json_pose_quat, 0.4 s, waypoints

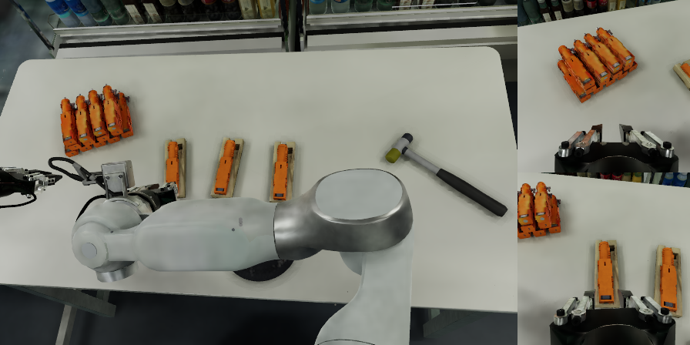R 506 116 64, 61 8 -79, 13 -99 1, 34. L 516 350 92, 51 -14 -85, -26 -97 0, 26. Camera 154 -205 872, 42 15 -90, 6 -99 -13
{"right": {"position": [0.506, 0.116, 0.064], "rotation": [0.019, -0.944, -0.064, -0.325], "gripper": 0.034}, "left": {"position": [0.516, 0.350, 0.092], "rotation": [0.035, 0.953, -0.127, 0.271], "gripper": 0.026}}

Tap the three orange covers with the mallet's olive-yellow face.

{"right": {"position": [0.514, -0.024, 0.082], "rotation": [0.073, -0.947, -0.146, -0.278], "gripper": 0.035}}
